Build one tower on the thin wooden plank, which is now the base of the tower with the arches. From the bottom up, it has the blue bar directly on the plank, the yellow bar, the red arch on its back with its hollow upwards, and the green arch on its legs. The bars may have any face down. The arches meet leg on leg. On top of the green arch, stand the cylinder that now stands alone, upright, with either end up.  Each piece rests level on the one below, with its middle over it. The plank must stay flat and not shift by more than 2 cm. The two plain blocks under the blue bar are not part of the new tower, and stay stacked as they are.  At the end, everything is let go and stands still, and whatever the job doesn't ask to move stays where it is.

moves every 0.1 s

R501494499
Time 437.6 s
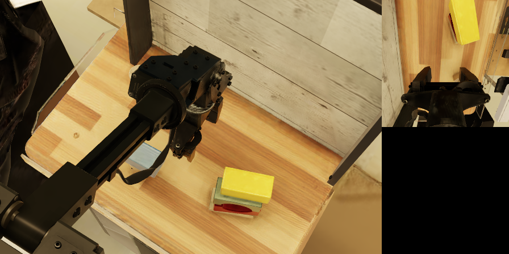C569 R502673316498600497451497413052

R500491495
R508479486500494501500
R516470478502489501500
R527477467504488500500
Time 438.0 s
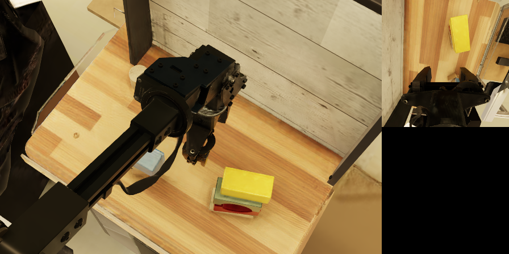C569 R507664311499600499464499407052

R532486461505485500500
R526503465503490501500
R519513473502494500500
R507518485501497501500
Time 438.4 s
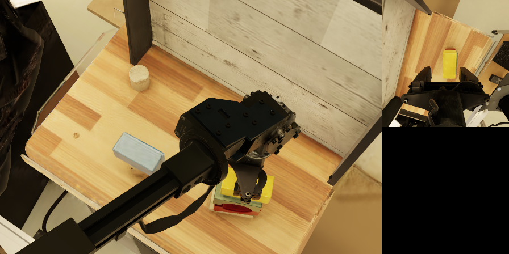C569 R518662301501600505479505402052

R500517493
R498512497
R498509497
R497507498
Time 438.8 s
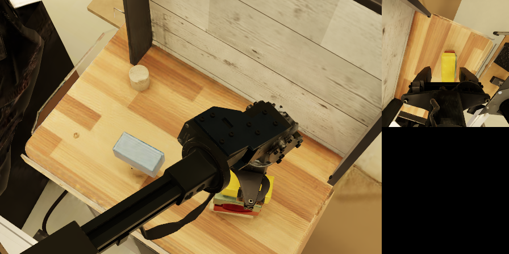C569 R518663300502600506479507402052

R497507497498500503500
R497507497498500503500
R497507497
R497506498
R498503499
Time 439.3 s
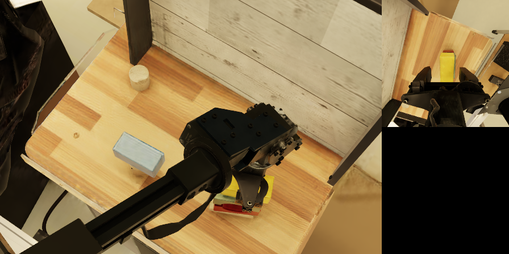C569 R518665300500600505479505402052

hold
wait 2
R499507501
R498513502
R498517503500501500500
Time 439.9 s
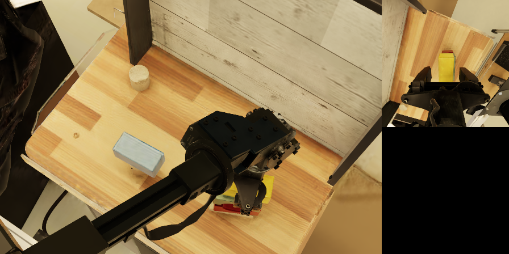C569 R517668300499600504479504402052

R498517503
R499513502
R499510502
R499504502
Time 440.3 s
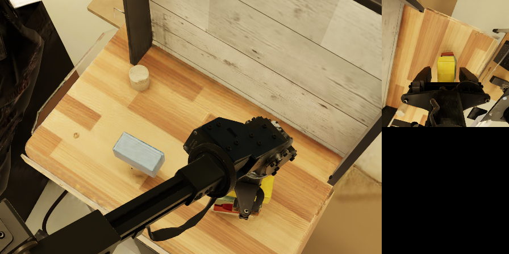C569 R517673300499600504479504402052

R499502502
R500500502
R500499503
R500499503
R500500502
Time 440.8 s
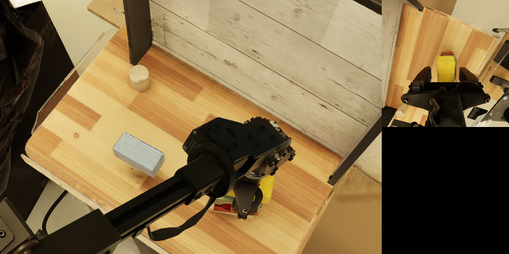C569 R517674300499600504478504402052

hold
hold
hold
R500500501500500500460
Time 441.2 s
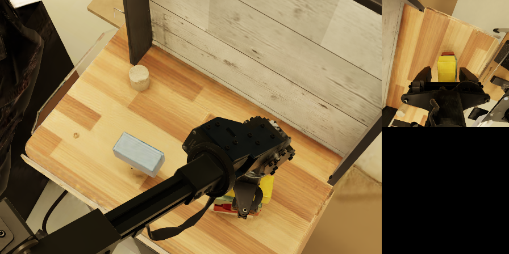C569 R517674300499600504478504402052

R500500501500500501460
R500500500500500500463
R500500500500500500473
R500500500500500500473
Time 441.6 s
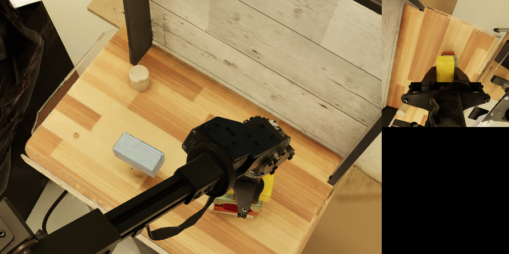C569 R517674300499600504478504403028

R500500500500500500473
R501493500
R501486500
R510480504500498500490
R520476508499497500490
R534494513500495499490
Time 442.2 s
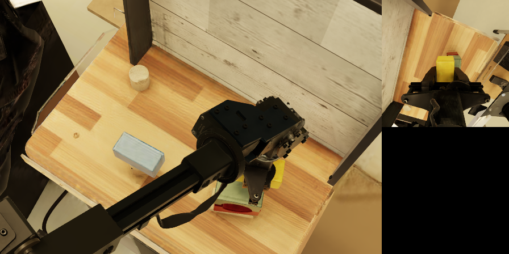C569 R521667304499600505481504402028

R540518514499494500490
R532537509499496501490
R522543505
R511540501
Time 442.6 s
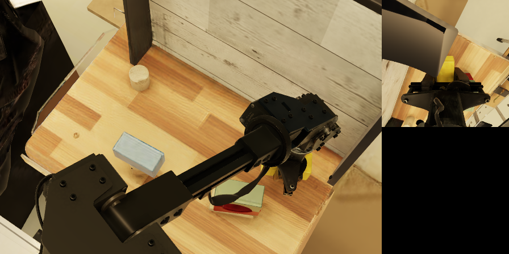C569 R531681308497600503486503401028

R506535499
R503527498
R502522497
R502515498
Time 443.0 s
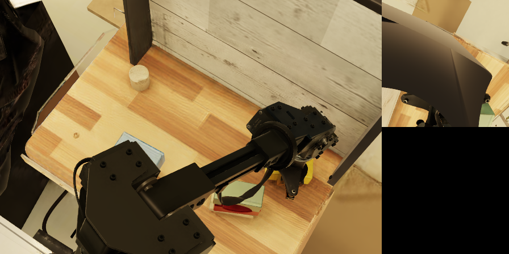C569 R533690309499600504486504401028

R500510497
R500504497
R501502497
R501501498
R501501498
R500501497
R500501497
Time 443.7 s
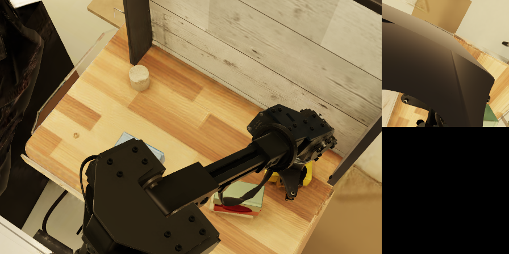C569 R533692309499600504487504401028

R500501497
R501500498
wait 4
R500500499499499500524
R500500500500499500524
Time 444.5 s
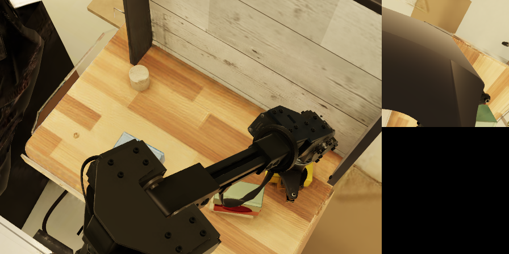C569 R533692309499600504487504401040

R499493500500500500520
R500485501
R500467502
R500450502
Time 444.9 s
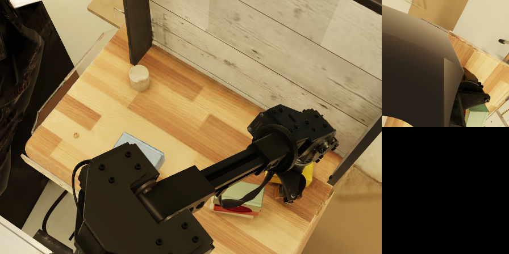C569 R532687307496600502487501401051

R489439497501501498500
R478435492501503498500
R465453487501504498500
R456477483501504498500
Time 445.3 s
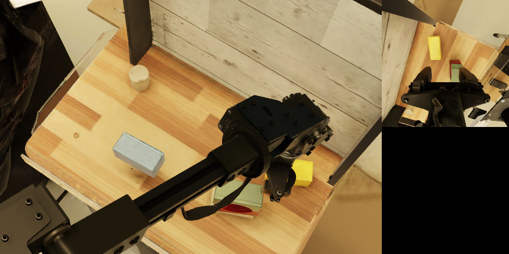C569 R523668302497600504481503402051

R464501487500503499500
R479514495
R491516499
R495511501
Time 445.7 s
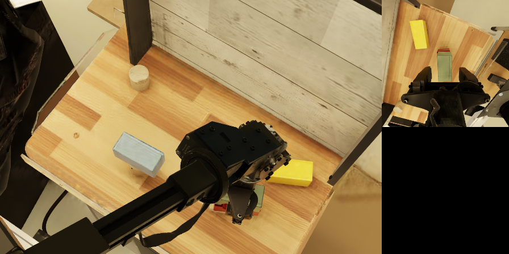C569 R515672298498600504479503402051

R498504503
R499500503
R499500503
R499500503
R499500503
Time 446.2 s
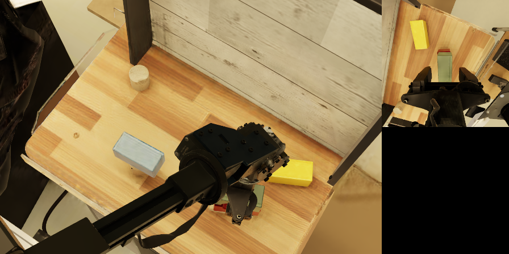C569 R515673298499600504479504402051

R499499503
R500499502
hold
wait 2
R500505501
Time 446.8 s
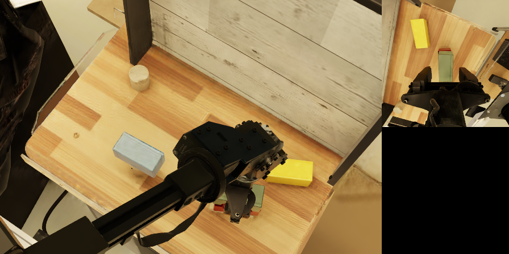C569 R515673299499600504479504402051

R500511500500501500500
R500517499
R499519499
R498515499
